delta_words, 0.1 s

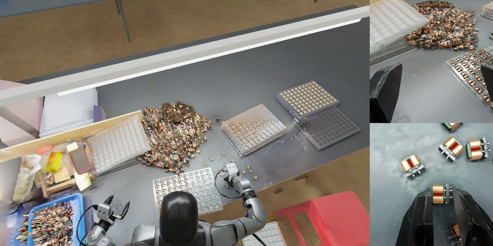R 236 1120 406, -11 87 48, 97 0 23, 20. L -298 952 243, 34 25 91, 94 -9 -33, 80. Camera 1133, -1 82 57, 100 1 0

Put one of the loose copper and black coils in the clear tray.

R right 1 up 3 away 1 tipaway 0 close 20 L right 0
